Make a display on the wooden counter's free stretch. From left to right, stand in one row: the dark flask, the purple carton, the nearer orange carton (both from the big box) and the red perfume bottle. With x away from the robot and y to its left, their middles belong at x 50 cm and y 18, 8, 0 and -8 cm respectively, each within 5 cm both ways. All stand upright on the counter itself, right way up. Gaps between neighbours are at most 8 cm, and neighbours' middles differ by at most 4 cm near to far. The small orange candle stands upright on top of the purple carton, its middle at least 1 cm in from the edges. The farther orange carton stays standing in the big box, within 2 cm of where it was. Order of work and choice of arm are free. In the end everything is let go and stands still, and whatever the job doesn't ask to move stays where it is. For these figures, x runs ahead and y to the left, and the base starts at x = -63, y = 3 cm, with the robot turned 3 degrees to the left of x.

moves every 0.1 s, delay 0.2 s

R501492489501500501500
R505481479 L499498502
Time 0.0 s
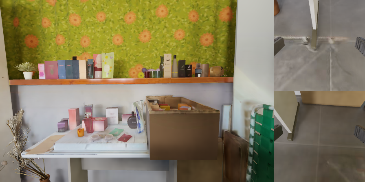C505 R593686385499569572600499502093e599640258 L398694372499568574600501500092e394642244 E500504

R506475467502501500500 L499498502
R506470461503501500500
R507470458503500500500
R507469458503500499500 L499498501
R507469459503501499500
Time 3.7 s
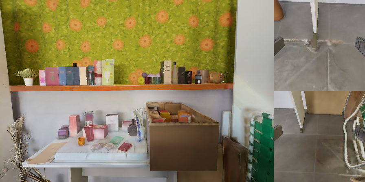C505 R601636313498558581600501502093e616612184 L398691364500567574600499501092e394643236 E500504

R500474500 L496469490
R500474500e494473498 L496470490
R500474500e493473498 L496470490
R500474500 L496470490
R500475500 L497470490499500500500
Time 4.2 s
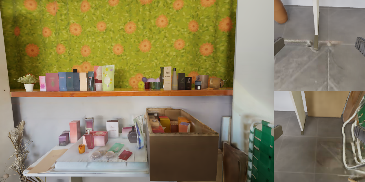C505 R602635313498558581600501502093e615612184 L396687359500568574600499501092e392641231 E500504

R500475500e496472498 L497470490
R500474500e495472498 L497470490
R500474500e496471498 L496470490
R500474500e496471497 L496469490
R500474500e496471498 L497469490
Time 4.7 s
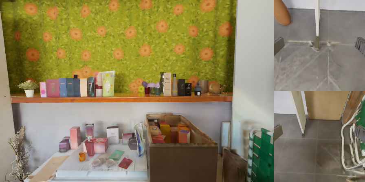C505 R604635312499558581600501501093e615613183 L398685356501568573600499500092e392641229 E500504

R500474501e496471498 L497470490499500500500
R500475501e496471498 L496470490
R500475500e496470497 L496469491
R500474500e496470496 L496470491
R500474500e497471497 L497470490
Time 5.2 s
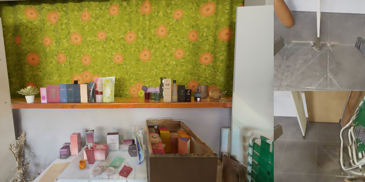C504 R605630318498558581600501502093e616609189 L397677355500569572600499501092e392635228 E500504

R500474500e496470497 L497470490
R500474500e496471497 L496470490
R500474500e496471497 L496469490499500500500
R500474500e497471497 L497470490
R500474500e497471497 L497470491
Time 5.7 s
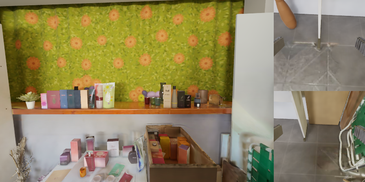C505 R604636311498558581600501501093e614615182 L394680344501569572600499500092e388639218 E500504

R500475500e497471497 L496470490
R500475500 L496469490
R500474500 L497469490
R500474500 L497470490499500500500
R500474500e495473498 L496470490
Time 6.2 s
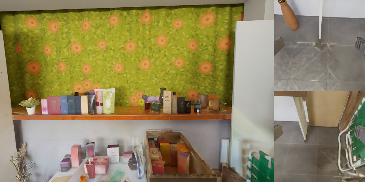C505 R602635316498558581600501502093e611614187 L390676343500569572600499501092e385636217 E500504

R500474500e495473498 L496470490
R500474500 L497470491
R500475500 L497469491
R500475500 L496469490499500501500
R500474500e496473498 L496470490
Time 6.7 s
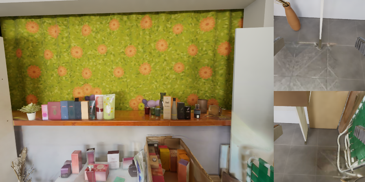C505 R603635313498558581600501501093e612615185 L390673335500570571600498501092e384634210 E500504

R500474500e495473498 L497470490
R500475501 L497470490
R500474501 L497469490e491466492
R500474500e498473498 L498472494e492469496
R500474500e498475499 L499474498
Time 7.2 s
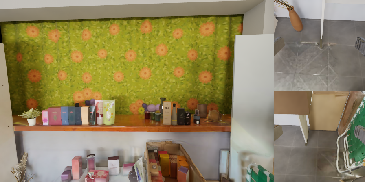C505 R603630314498558581600501501093e610611186 L387665331500571571600499501092e382628208 E500504

R500485500 L500484500
R500495500 L500495500
hold
hold
hold
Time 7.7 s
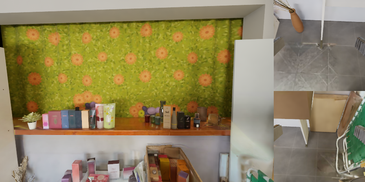C505 R603636313498558581600501502093e611619185 L387672329500571571600500501092e381633205 E500508

E500685
E500685
E500643
E500572
E500518
hold
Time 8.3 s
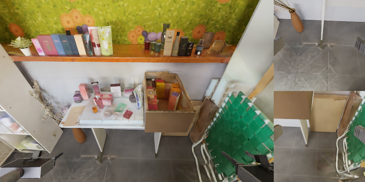C538 R600628309498558581600501502093e608611181 L385664324500571571600500501092e378625200 E500538

hold
R501499500e500498498
R503501498e507495498
R506503496498500499500e518490497
R509505493495500499500e529489501
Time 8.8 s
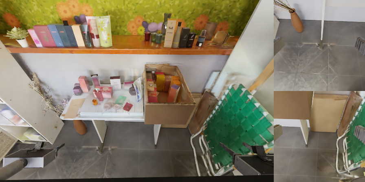C542 R603628307497558581600501502093e613610180 L387664322499571571600500502092e381625198 E500541

R512505493495499499500e537483502
R514505493494499499500e543476502
R514505492493499500500e548472506
R515503492493499499500e550466509
R514502493492499499500e552461515
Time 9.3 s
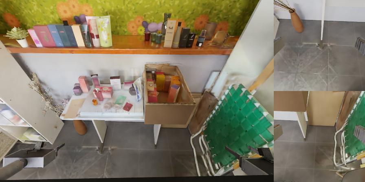C542 R609631304498566575600501503093e632599182 L387664322499571571600500502092e381625198 E500541

R512501496492498499500e552458523
R509499498492498499500e550455529
R506499499492498499500e546453536
R502498500492498499500e542453541
R498498501492498499500e536454548
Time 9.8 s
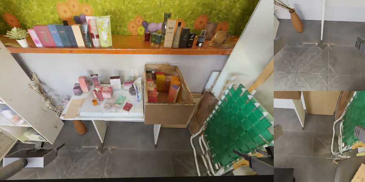C542 R616632302498576565600500504093e657578195 L387664322499571571600500502092e381625198 E500541

R494499503492498500500e530456552
R490499503492497500500e523460555
R486500502492497500500e516464555
R484501502493498501500e511469555
R483501502494498501500e505474551
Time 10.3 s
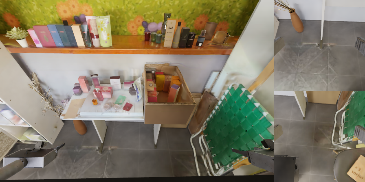C542 R613631303496584554600501506093e671558218 L387664322499571571600500502092e381625198 E500541

R482503499494498500500e502479548
R483503498494498500500e499482543
R486502499496498501500e497486532
R490501499497499501500e497491521
R494500500e498495514
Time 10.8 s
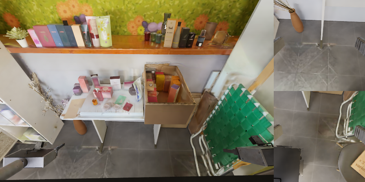C542 R604632303494589545600503508093e673546242 L387664322499571571600500502092e381625198 E500541

R498500500e499498507
hold
hold
hold
hold
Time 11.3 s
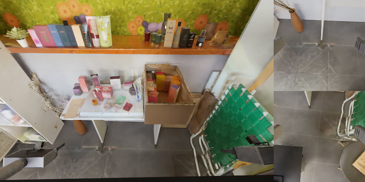C542 R602632303493590543600504509093e672544247 L387664322499571571600500502092e381625198 E500541

R501500500e499498504
R504501502499502498500e498496511
R508501506498504496500e495494523
R510502508497506494500e493491531
R512500512498508493500e489490539
R511500515499508492500e484489543
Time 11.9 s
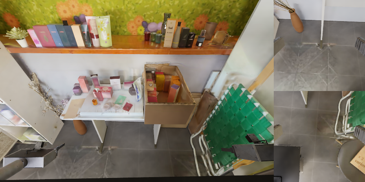C542 R605633305500591541600499502093e669541256 L387664322499571571600499502092e381625198 E500541

R509498519500509491500e479489549
R505495521502510491500e472490554
R499493523504511492500e466493554
R493492525506511492500e460496555
R486491524507511494500e454499553
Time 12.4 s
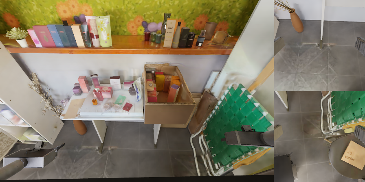C542 R610631315522589541597484482093e656537281 L387664322499571571600499502092e381625198 E500541

R477489523509510495500e449502550
R471489520510509496500e444506546
R466489516511508498500e442509540
R463489512512508500500e442511533
R462490507511507501500e443512526
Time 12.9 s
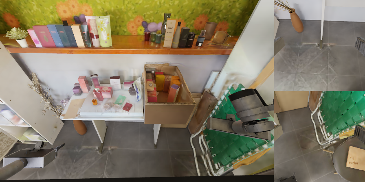C542 R598626327538578549589482459093e630539305 L387664322499571571600499502092e381625198 E500541

R460491503511505502500e445512521
R464491500510504502500e451511514
R468492498508504503500e457510510
R473494497507503503500e466508506
R480495497505502502500e474506503
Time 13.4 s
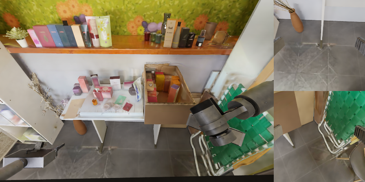C542 R580621328542569559585493448093e605544315 L387664322499571571600499502092e381625198 E500541

R488497497503501501500e486504501
R496499499e495502501
hold
hold
hold
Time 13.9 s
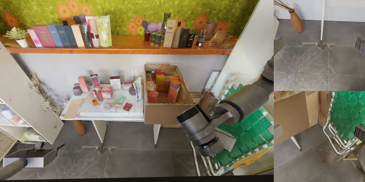C542 R573619327541566562584499445093e595546316 L387664322499571571600499502092e380624198 E500541

hold
L497500499499500500500e494498501
L489501495498500501500e486493500
L479502491497499503500e476486497
L470502487495498505500e467480496
L463500486495499506500e459472498
L459496487495499507500e453465500
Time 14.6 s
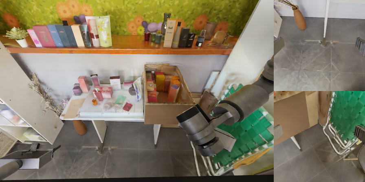C542 R573619327541566562584499445093e595546316 L378665318495574567600503504092e371618197 E500541

L460492490494499508500e450459506
L463487495495501508500e450454513
L470483501496502507500e452450518
L479481507496503506500e456450527
L489480512497504506500e462451534
